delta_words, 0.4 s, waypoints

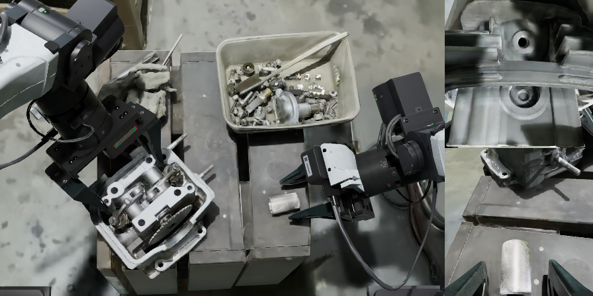R 146 914 214, -85 49 -20, -22 2 98, 46. L -68 844 217, 43 79 -43, 70 0 71, 85. Camera 941, 5 95 29, 100 -5 0

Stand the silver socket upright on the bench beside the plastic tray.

R left 5 down 14 near 2 tipaway 1 tipright 1 open 1 L right 0 close 9
